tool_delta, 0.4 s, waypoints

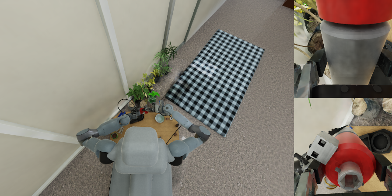R -8 1244 430, -78 61 15, 62 78 10, 68. L -75 1315 451, 38 74 56, 25 50 -83, 70. Camera 1557, 2 91 42, 100 -2 0

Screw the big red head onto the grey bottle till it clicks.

R496497501500499538490 L501499500500500500459
